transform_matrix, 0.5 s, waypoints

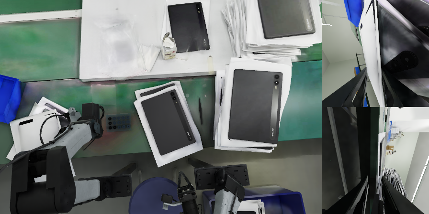R 19 -73 -10, 97 16 -16, 15 5 99, 31. L 201 392 27, -6 90 -43, 7 -42 -90, 33. Camera 145 1 766, 20 -2 -98, -8 -100 0
right matrix: -0.161 0.155 0.975 0.019 0.987 0.049 0.155 -0.073 -0.024 0.987 -0.161 -0.010; gripper: 0.031
left matrix: 0.996 0.067 -0.060 0.201 0.082 -0.425 0.901 0.392 0.035 -0.903 -0.429 0.027; gripper: 0.033

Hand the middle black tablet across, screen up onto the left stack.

right matrix: -0.159 0.159 0.974 0.019 0.987 0.045 0.153 -0.072 -0.019 0.986 -0.164 -0.010; gripper: 0.030
left matrix: 0.996 0.064 -0.068 0.193 0.093 -0.623 0.776 0.356 0.007 -0.779 -0.627 0.061; gripper: 0.032
